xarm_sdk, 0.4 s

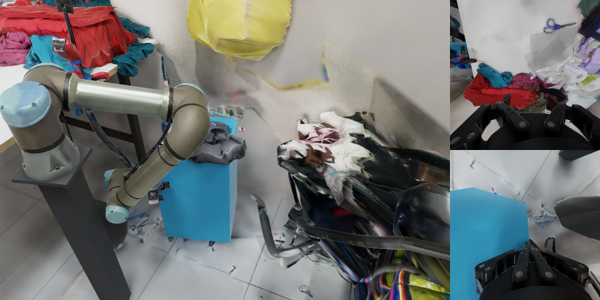R 331 -418 -446, 50 16 -85, -29 96 1, 0. L 374 323 426, 48 -2 -88, 3 100 -1, 87. Camera -635 -864 652, 75 11 -65, 13 -99 -1
right.set_servo_cartesian([330.8, -417.6, -445.8, 179.3, 31.8, -163.6])
right.set_gripper_position(1)
left.set_servo_cartesian([374.3, 323.2, 425.5, -179.4, 28.9, 178.7])
left.set_gripper_position(847)

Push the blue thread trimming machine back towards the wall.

right.set_servo_cartesian([339.0, -416.4, -439.6, 179.9, 32.4, -164.5])
right.set_gripper_position(0)
left.set_gripper_position(848)
